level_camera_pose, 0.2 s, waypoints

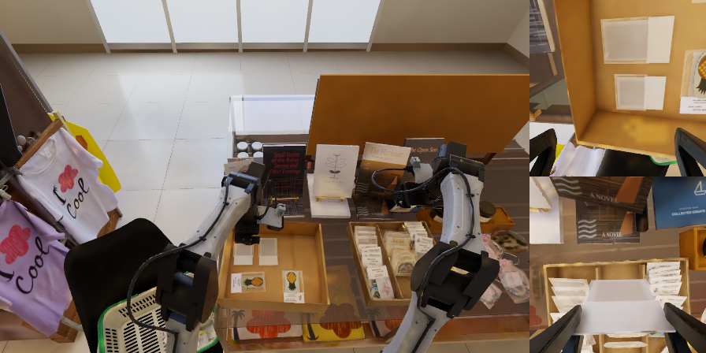R 445 671 505, -1 93 36, 100 1 0, 61. L -34 734 454, 2 99 17, -2 17 -99, 94. Camera 876, 1 74 67, 100 -2 0
R611668376499593536600501500061 L492683363502599517498517401094

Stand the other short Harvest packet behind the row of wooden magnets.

R613675378498594535600500503054 L488694358503600501502500400095
